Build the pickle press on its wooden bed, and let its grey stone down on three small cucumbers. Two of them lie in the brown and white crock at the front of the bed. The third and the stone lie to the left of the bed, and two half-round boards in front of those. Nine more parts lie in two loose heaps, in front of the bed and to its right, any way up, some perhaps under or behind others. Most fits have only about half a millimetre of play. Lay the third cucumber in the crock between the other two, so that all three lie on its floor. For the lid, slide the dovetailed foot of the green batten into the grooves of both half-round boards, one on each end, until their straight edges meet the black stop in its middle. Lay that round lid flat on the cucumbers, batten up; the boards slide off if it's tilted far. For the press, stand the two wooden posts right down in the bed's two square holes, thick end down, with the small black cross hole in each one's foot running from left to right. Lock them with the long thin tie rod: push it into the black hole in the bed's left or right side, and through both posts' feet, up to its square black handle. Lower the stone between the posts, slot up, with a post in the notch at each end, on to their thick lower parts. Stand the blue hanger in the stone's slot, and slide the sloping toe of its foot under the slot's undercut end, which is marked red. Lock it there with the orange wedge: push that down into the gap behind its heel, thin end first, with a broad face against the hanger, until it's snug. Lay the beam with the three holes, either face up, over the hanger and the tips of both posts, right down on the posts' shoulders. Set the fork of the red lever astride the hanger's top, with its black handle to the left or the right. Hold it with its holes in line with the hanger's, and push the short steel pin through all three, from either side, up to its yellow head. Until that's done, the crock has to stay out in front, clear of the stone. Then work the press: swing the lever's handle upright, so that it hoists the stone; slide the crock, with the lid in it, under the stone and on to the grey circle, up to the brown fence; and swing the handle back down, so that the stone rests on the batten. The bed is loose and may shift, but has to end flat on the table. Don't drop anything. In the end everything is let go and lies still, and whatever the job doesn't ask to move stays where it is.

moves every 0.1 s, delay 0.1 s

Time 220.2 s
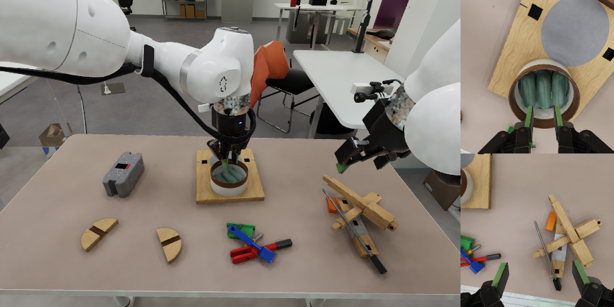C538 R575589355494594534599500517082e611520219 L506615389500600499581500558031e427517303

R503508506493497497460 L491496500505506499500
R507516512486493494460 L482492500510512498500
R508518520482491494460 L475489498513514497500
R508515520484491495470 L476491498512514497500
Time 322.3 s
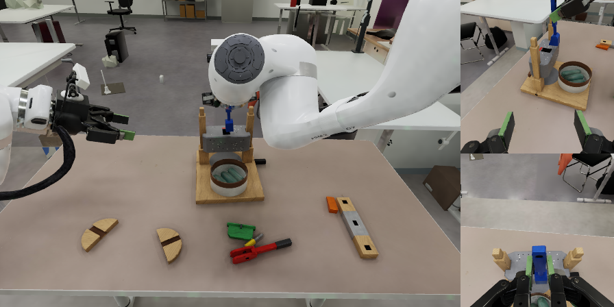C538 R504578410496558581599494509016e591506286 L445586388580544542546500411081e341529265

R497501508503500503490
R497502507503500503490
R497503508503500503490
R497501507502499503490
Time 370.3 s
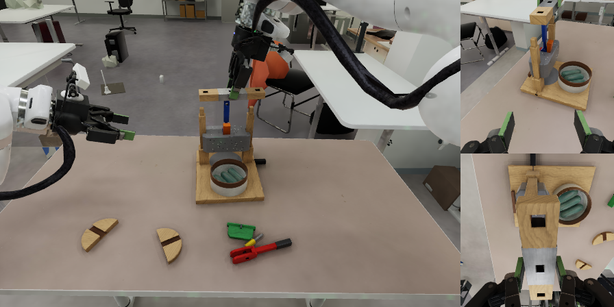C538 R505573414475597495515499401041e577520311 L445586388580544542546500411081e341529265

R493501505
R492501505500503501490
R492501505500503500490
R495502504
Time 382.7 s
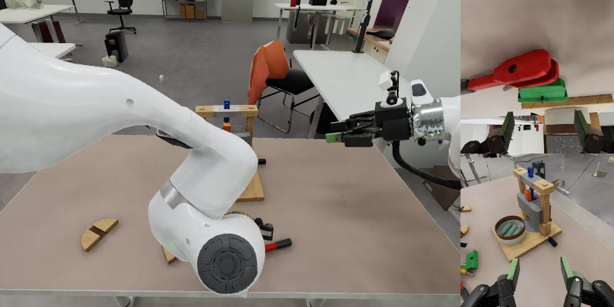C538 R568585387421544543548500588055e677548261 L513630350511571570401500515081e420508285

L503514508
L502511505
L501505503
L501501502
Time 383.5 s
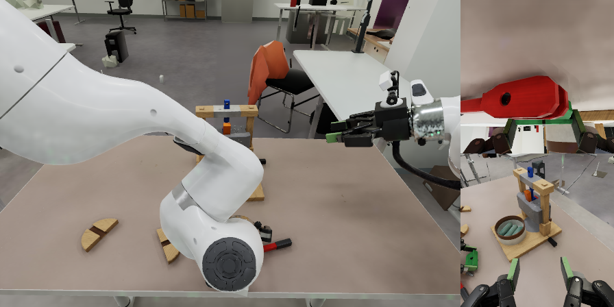C538 R568585387421544543548500588055e677548261 L514637354511571570401500515074e422511294

L499499500500500500460
L500500500500500500460
hold
hold
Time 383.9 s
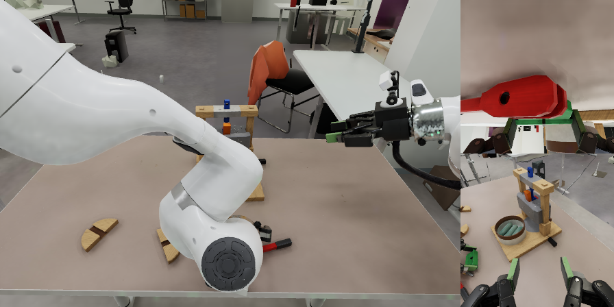C538 R568585387421544543548500588055e677548261 L514637354511571570401500515074e422511293

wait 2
L500491500
L500483500
L500473500
L499473499
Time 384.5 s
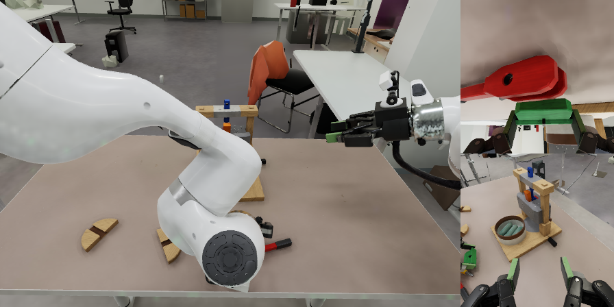C538 R568585387421544543548500588055e677548261 L515632354511570570401500515074e421510290

L498485499
L499497500
L499505500
hold
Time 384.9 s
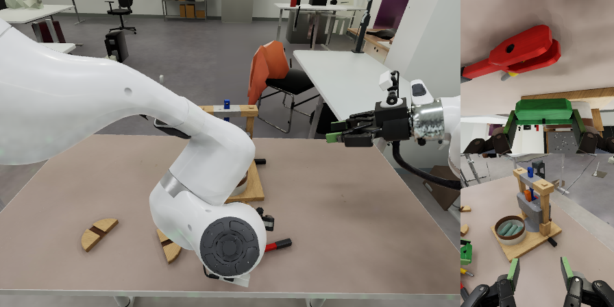C538 R568585387421544543548500588055e677548261 L514627353511571570401500515074e419507284

hold
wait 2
L488495492498496497490
L476489485496492494490
L473487483496493495490
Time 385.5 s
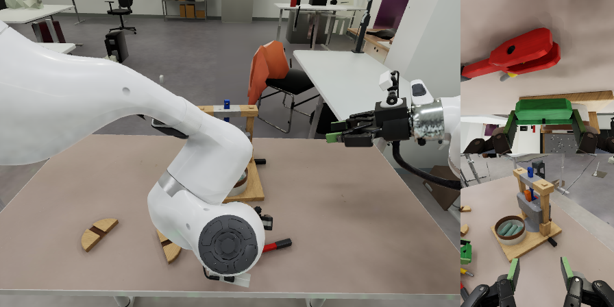C538 R568585387421544543548500588055e677548261 L510625351510572568401505509074e417507278

L475487483496493495490
L474491483495491494490
L475490485496492494490
L475488483496493494490
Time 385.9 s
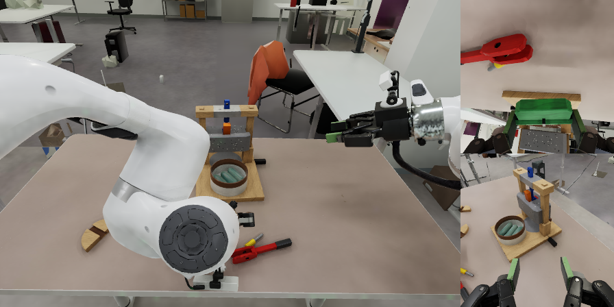C538 R568585387421544543548500588055e677548261 L499620345508575566401514497074e409505260

L474489481495492494490
L476489485495493494490
L476489483496493494490
L474490482495492493490
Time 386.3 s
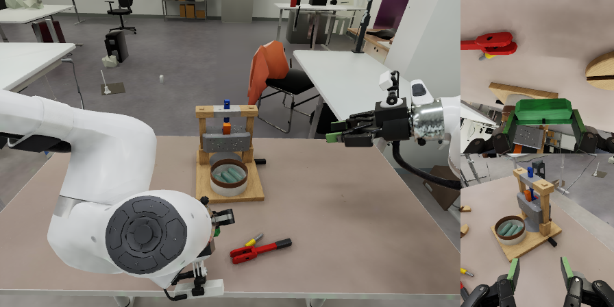C538 R568585387421544543548500588055e677548261 L491616339508578562403521486074e399507248

L475490484496493495490
L476488483495492494490
L475489483494490493490
L480491486496494494490
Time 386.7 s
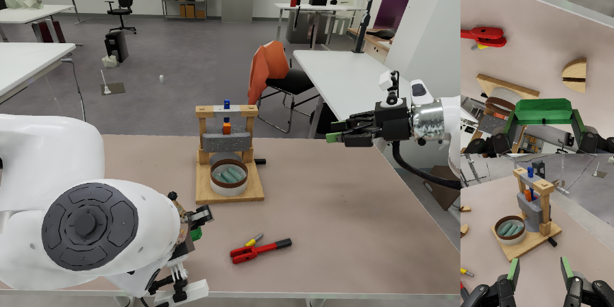C538 R568585387421544543548500588055e677548261 L479611332507582556409529469074e384511239

L485494489496493494490
L489497493494489492490
L490497494493488491490
L491496493494489490490
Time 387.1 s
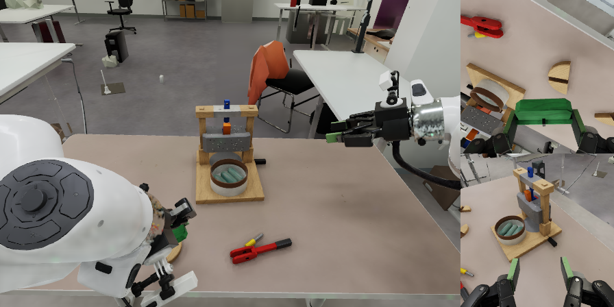C538 R568585387421544543548500588055e677548261 L474609329508585552417535456074e374515236

L491498493493489491490
L491497495493489491490
L492497494494488491490
L492497494494488491490
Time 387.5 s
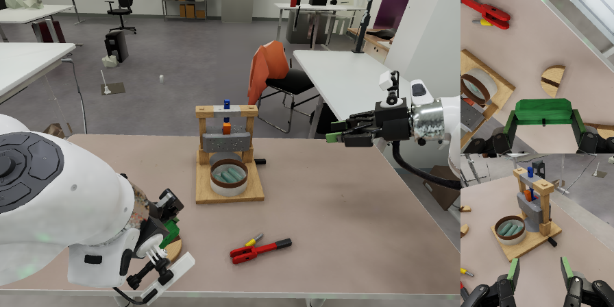C538 R568585387421544543548500588055e677548261 L470608327511588546432540439074e368519234

L492498494494489491490e482510499
L494498495494489490490e483509500
L497501497494489490490
L500502500494489491490
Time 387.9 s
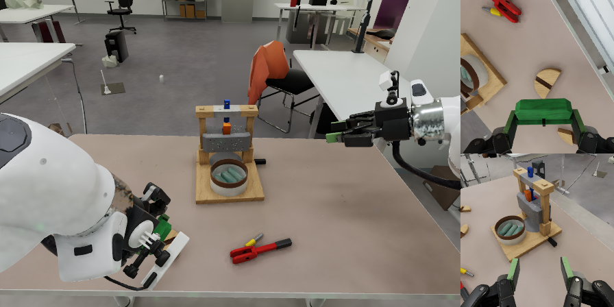C538 R568585387421544543548500588055e677548261 L467608325516590539452542423074e363522233

L503502504493488491490
L505503504493488490490
L505503504494489490490
L505503503494489491490
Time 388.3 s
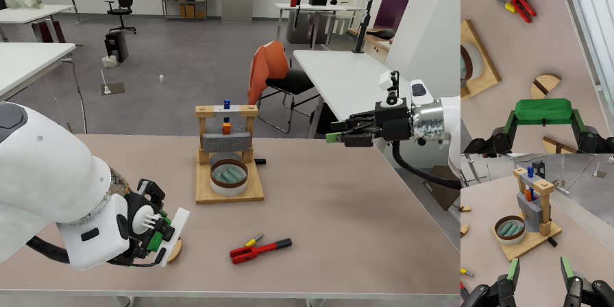C538 R568585387421544543548500588055e677548261 L469609326522591534473539412074e364521234

L504503503494488491490
L505503504494488491490
L506504506494489490490
L508506506494489490490
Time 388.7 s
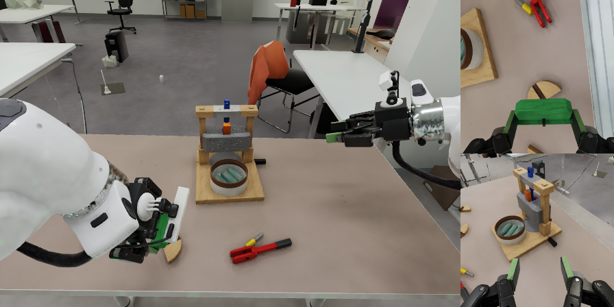C538 R568585387421544543548500588055e677548261 L470610328527591530492534406074e366519236

L517510512494488491490
L524514517494488491490
L519509514497494495490
L518509513497495495490
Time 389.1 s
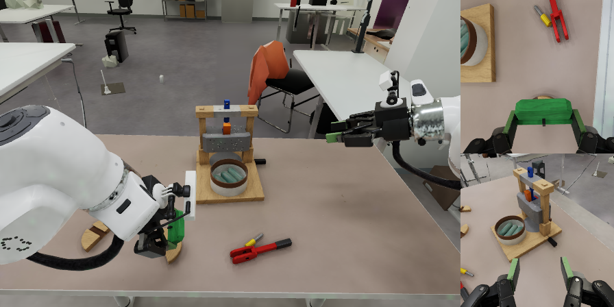C538 R568585387421544543548500588055e677548261 L477614332533590527511525404074e374512244

L520508515496491493490
L521512515496493494490
L523513516496493494490
L524509516495490492490
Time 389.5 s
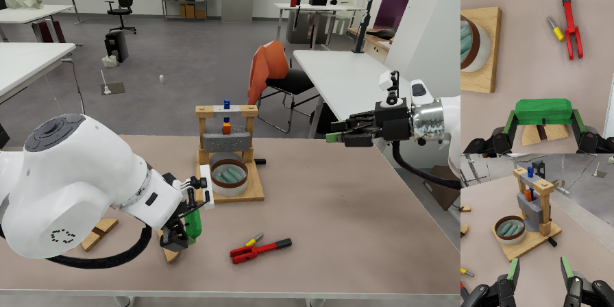C538 R568585387421544543548500588055e677548261 L486619339538589526525517405074e387506258

L520510514497493494490
L521513515497493494490
L524510517495491492490
L520510515496493494490
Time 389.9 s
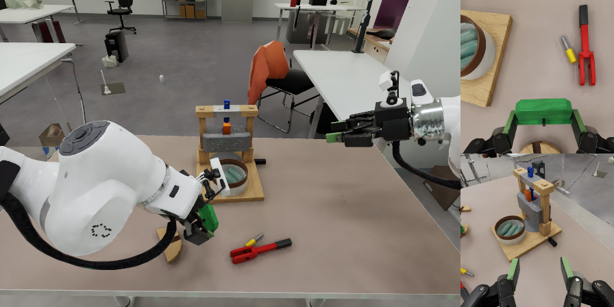C538 R568585387421544543548500588055e677548261 L494623344543587526537509407074e396504269

L520513516497493495490
L518511515497492494490
L517512513498494495490
L510513509499497497490
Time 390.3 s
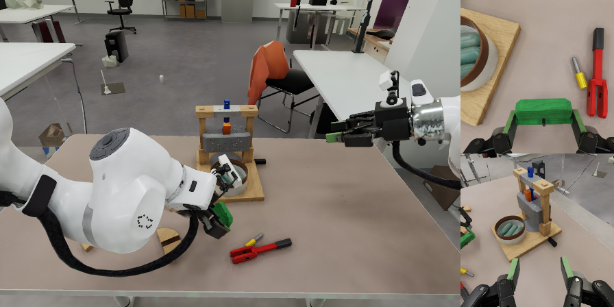C538 R568585387421544543548500588055e677548261 L502629349546585526547501412074e407505280

L504509505
L502511503500499498490
L503512503
L503512503
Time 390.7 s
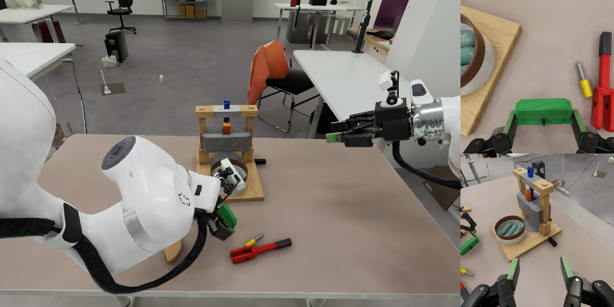C538 R568585387421544543548500588055e677548261 L504634351548584526549499413074e417506281

L502508502
L499505502
L499505501
L500507502
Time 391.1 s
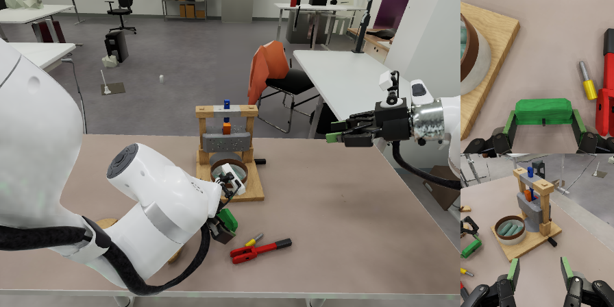C538 R568585387421544543548500588055e677548261 L504636351548584526549499413074e422508280

L500508501
L499507501
L499503502
hold
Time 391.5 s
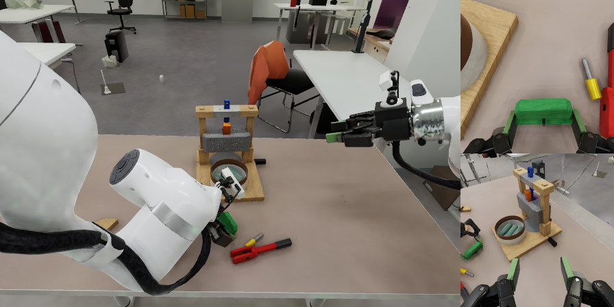C538 R568585387421544543548500588055e677548261 L504639351548584526549499413074e425509279

hold
hold
hold
L500500500499500500514
L500500500499500500507
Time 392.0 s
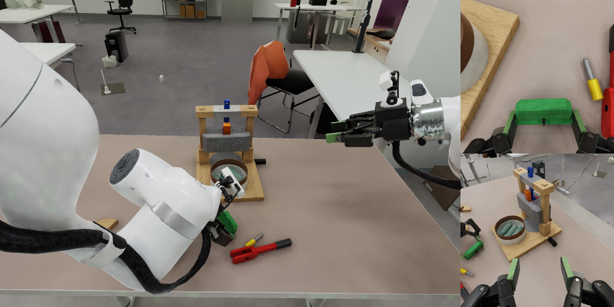C538 R568585387421544543548500588055e677548261 L504639351548584526549499413074e425509279

L499500500500500500507
hold
hold
hold
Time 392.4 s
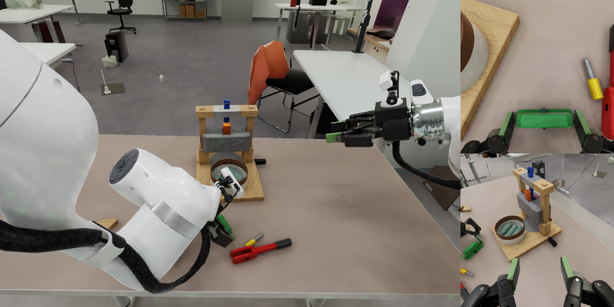C538 R568585387421544543548500588055e677548261 L504639351548584526549499413081e425509279

hold
hold
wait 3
L497490498
L495480496
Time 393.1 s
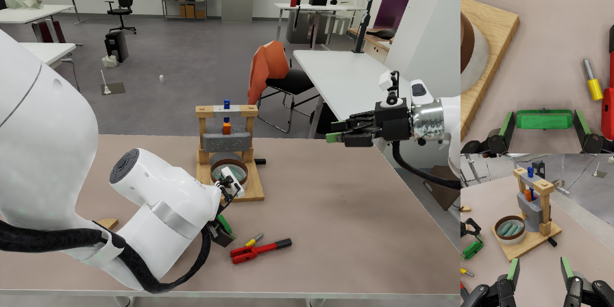C538 R568585387421544543548500588055e677548261 L504639351548584526549499413081e424508280

L492475495
L493483496
L494487497
L496487497
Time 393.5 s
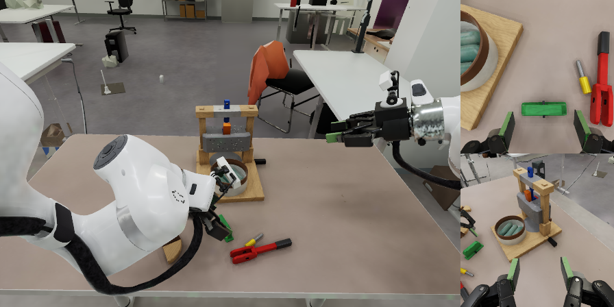C538 R568585387421544543548500588055e677548261 L502630350549583526549499413081e410505281

L496491498
L496499499
L501502499
L501502500
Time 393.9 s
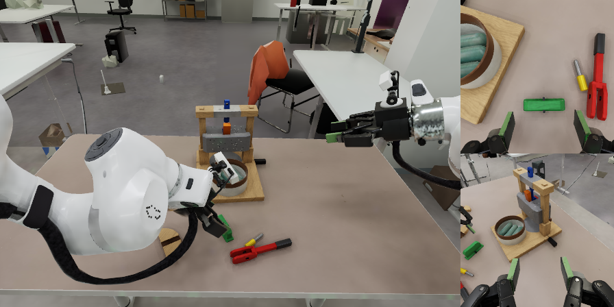C538 R568585387421544543548500588055e677548261 L501627349548584526549499413081e405505280

L500501502
L500501502
hold
hold
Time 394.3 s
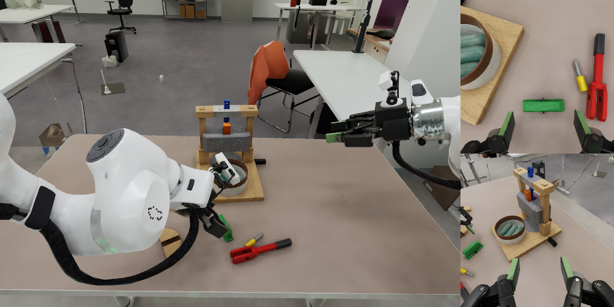C538 R568585387421544543548500588055e677548261 L501627349548584526549499413081e406505280

hold
hold
L500500500497493502460
L501499501495485503460
L500500501493481505460
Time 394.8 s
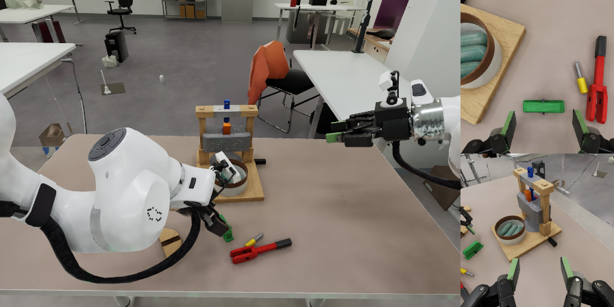C538 R568585387421544543548500588055e677548261 L501627350546585527554497416068e407505278

L499500499492478505464e509499479
L499500498491476506473e510500480
L498499500491475506482e509500483
L498499501491475507491
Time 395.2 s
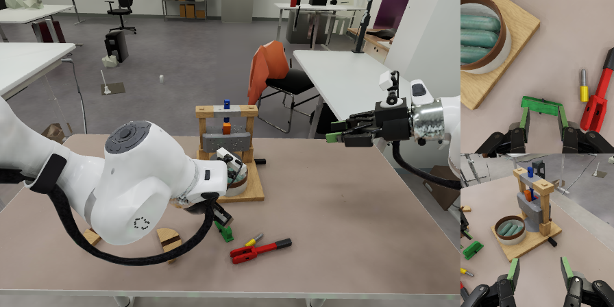C538 R568585387421544543548500588055e677548261 L502627350535590528574492433033e409504273

L499498501493478506500
L501496501494482505500
L501497501494483503500
L501498501494483504500
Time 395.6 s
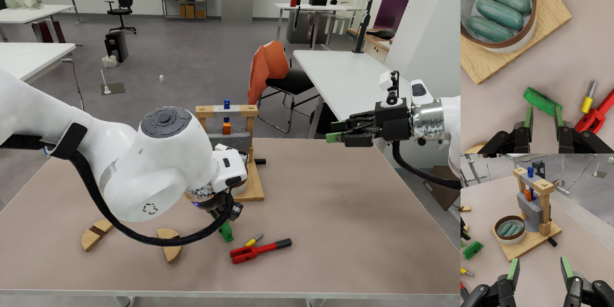C538 R568585387421544543548500588055e677548261 L502626350521594526590492456032e412505271

L502498501494484504500
L502498501494484504500
L501498502494483503500
L501498501494483503500
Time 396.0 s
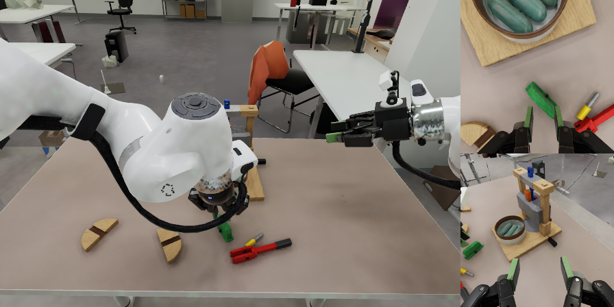C538 R568585387421544543548500588055e677548261 L502625350510597521598494481032e414505274

L502498501494484504500
L502498501494484504500
L502498502494483504500
L501498502494483504500
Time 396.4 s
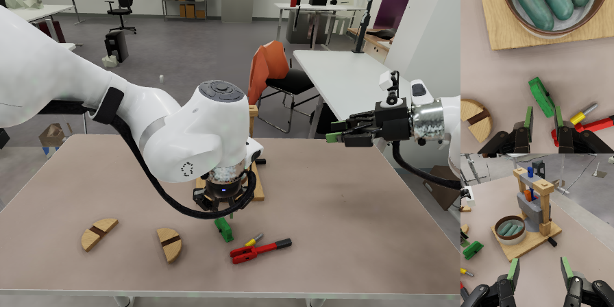C538 R568585387421544543548500588055e677548261 L503624351500599511599499510032e416506281

L502497501494483504500
L502497501494484504500
L501498501494484504500
L502498501494483504500
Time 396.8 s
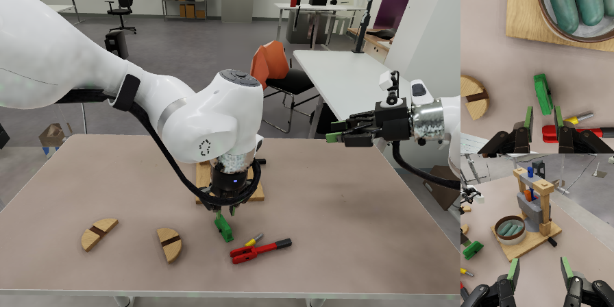C538 R568585387421544543548500588055e677548261 L503623351493600501594506534032e417508288

L502497501494483503500
L501498501497491502500
hold
hold
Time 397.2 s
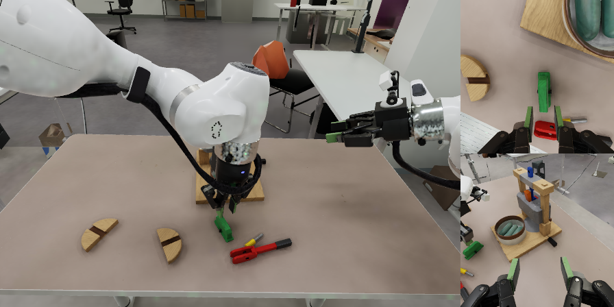C538 R568585387421544543548500588055e677548261 L504623351491599494587511547032e418510293

hold
hold
hold
hold
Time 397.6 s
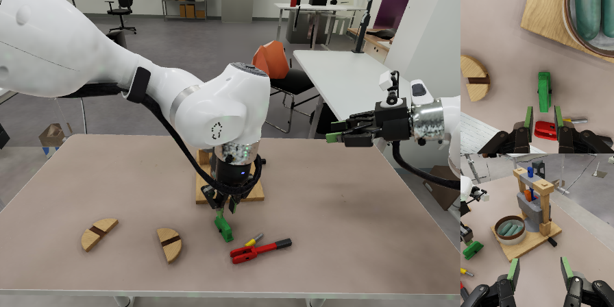C538 R568585387421544543548500588055e677548261 L504623351490599495587511547032e418510293

hold
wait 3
L499511499502500495500
L497521498505500491500
L495528497504500492500
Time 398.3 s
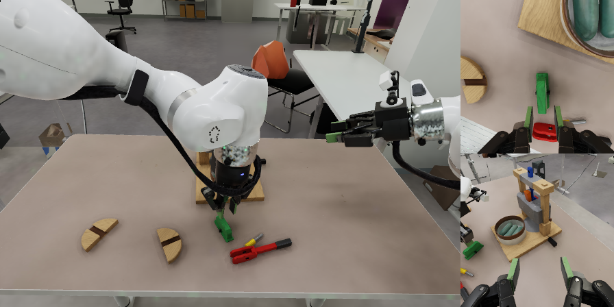C538 R568585387421544543548500588055e677548261 L504625351494600497588506548032e418509292

L497525498502500497500
L502517501
L502514501
L501506500
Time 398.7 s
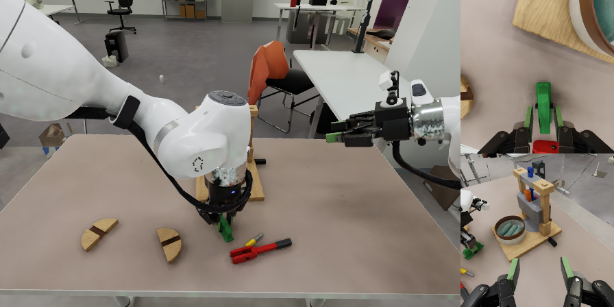C538 R568585387421544543548500588055e677548261 L503635351499600500588501548032e418509292

hold
L500500501500500500468
L500500501500500500468
L501500500499500500471
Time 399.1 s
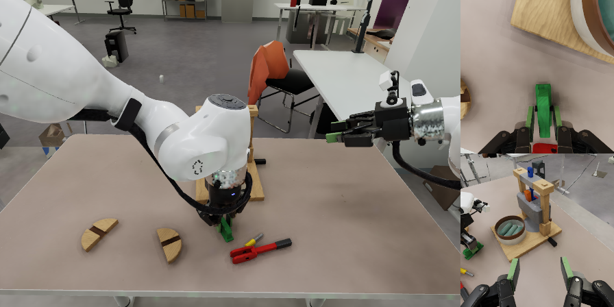C538 R568585387421544543548500588055e677548261 L503636351499600500588501548025e418510293

L501500500499500500480
L501500500499501500485
L500500500500501499485
L500500499500500499485
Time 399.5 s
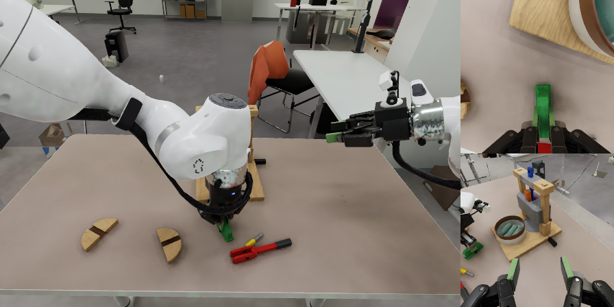C538 R568585387421544543548500588055e677548261 L503635351499600499588501547015e418510294

hold
hold
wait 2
L499492500
L500483500
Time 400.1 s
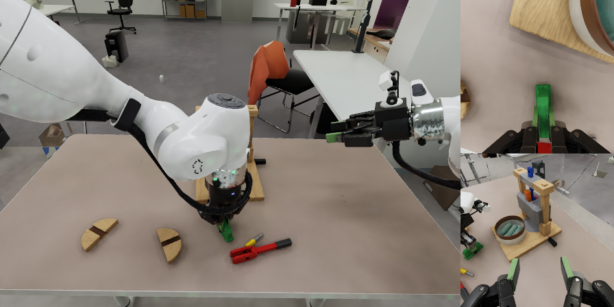C538 R568585387421544543548500588055e677548261 L503635350500600499588500547015e418509292

L500474500
L501471500
L500484500
L500495501
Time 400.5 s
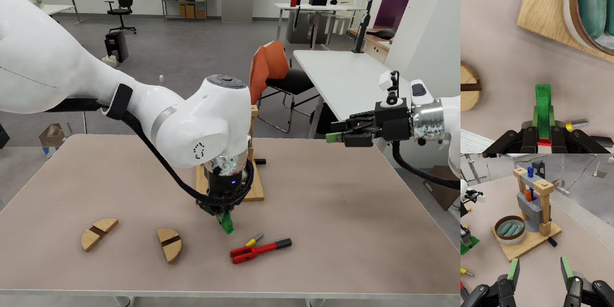C538 R568585387421544543548500588055e677548261 L503625350500600500588500547015e416508287

L501503500
L502501501
hold
hold
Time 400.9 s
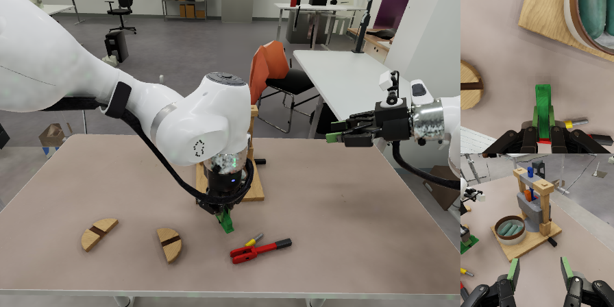C538 R568585387421544543548500588055e677548261 L503626350500600499588500547015e416507286

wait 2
R487506494500496500480 L495496499500495501490
R474512487500492500480 L489492496499489502490
R468515486500491500483 L486489494499488503490
R471513489501492500493 L487489493499489503490
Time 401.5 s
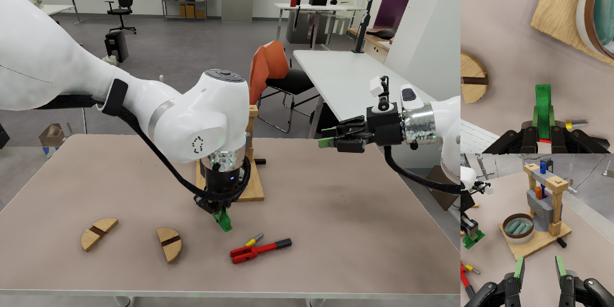C538 R561588383418545536541500591038e678548265 L500624350498600499583502556015e416507285

R472514488501492500500 L487491494498489502490
R471515487500491500500 L487491494498489502490
R470515488500491499500 L486491494499488502490
R471514489500492499500 L487491493499488502490
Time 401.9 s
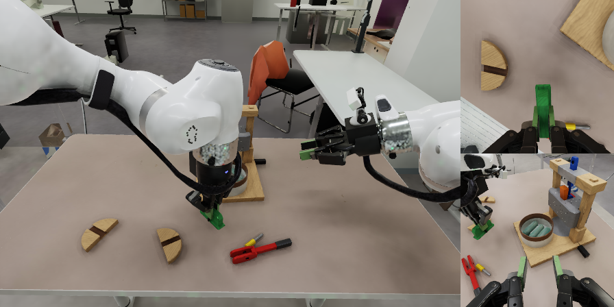C538 R547595376414545524526500596034e678550277 L494619347495600496570507571015e414506279

R472515488500492499500 L487491494499489501490
R472515488501492500500 L486494494500489501490
R471515488501491500500 L487496493501489500490
R471514489500492500500 L487498492501489500490
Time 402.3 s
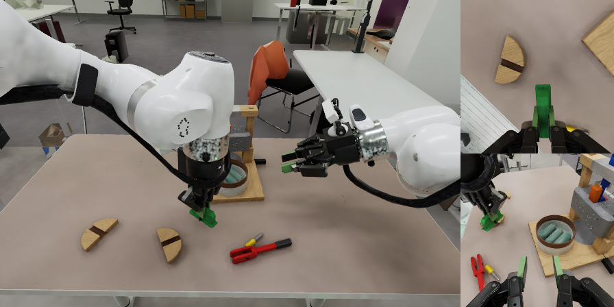C538 R535601370412546513514499599034e676550289 L489617345494600495557508582015e413505273

R471514489500492499500 L487497494501488500490
R471515489500492499500 L487498494500488500490
R471515488500492499500 L487498494500489499490
R471515489500492500500 L486498494501489499490
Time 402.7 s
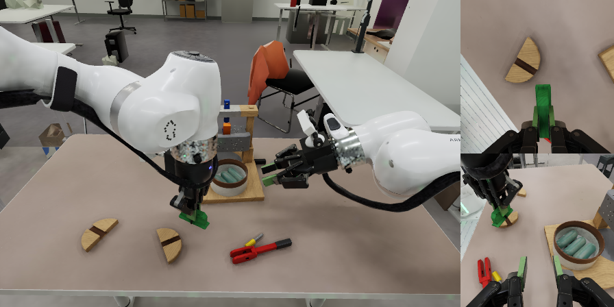C538 R524606365412547502503499600034e672551300 L485616344495600494543507590015e411505267

R471515488501491499500 L486498494501489499490
R471515488501491499500 L487498493501489500490
R470515488500492499500 L487500494501488500490
R471516489500492500500 L487501493501488500490
